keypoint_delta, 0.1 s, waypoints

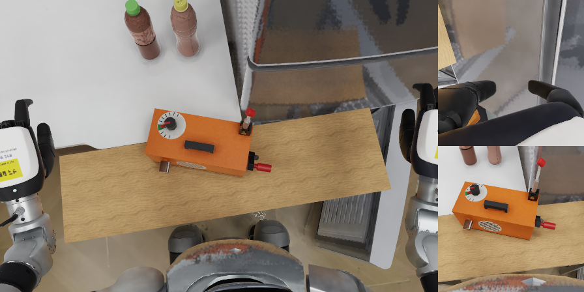R 373 611 219, 0 60 80, -4 -80 60, 43, tips -19 94 191, -20 151 199, -18 100 111, -38 101 108, -57 106 101. L -344 604 187, -4 59 80, -13 -80 58, 43, tips 10 93 193, 12 152 198, 12 102 112, 31 108 109, 50 113 101. Camera 891, 0 98 21, 100 0 0

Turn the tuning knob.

done
